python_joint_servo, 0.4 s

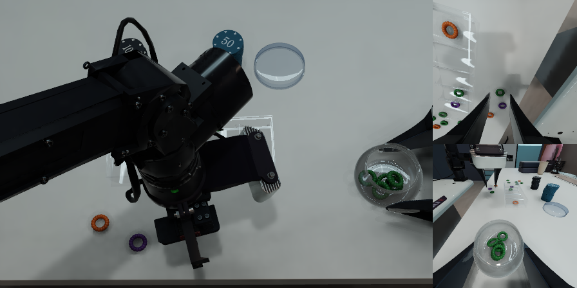R joints -2 111 52 -35 -69 -97, 291 -156 25, 1 94 -35, 100 -1 0, 74. L joints -43 102 74 -59 -1 33, 245 82 47, -1 -2 -100, -97 -25 1, 34. Camera 5 3 685, 45 6 -89, 0 -100 -7
right.servo_j([-0.043, 1.941, 0.913, -0.612, -1.210, -1.687])
right.gripper.move(0.074)
left.servo_j([-0.748, 1.787, 1.298, -1.038, -0.016, 0.579])
left.gripper.move(0.034)

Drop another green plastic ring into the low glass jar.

right.gripper.move(0.033)
left.servo_j([-0.721, 1.771, 1.223, -0.997, -0.035, 0.606])
